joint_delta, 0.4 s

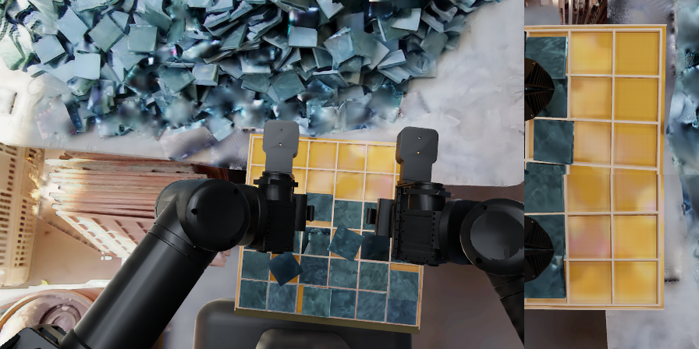R joints 8 -13 20 -97 -61 60 -53, 257 -135 15, 16 -2 -99, -5 -100 1, 0. L joints 2 8 -30 -90 61 57 56, 262 42 10, 15 -5 -99, -4 -100 4, 0. Camera 149 32 770, 23 7 -97, 5 -100 -6

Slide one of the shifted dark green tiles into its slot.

R499462509494471488500500 L493545488489533489500500
